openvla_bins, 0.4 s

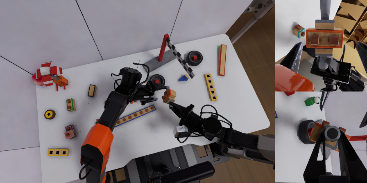R 148 61 663, -73 -52 45, 4 -68 -73, 17. L 100 9 673, 85 1 53, 41 -64 -65, 77. Camera 823, 0 -28 -96

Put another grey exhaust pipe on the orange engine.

130 128 127 124 117 121 0 128 128 128 128 128 128 215
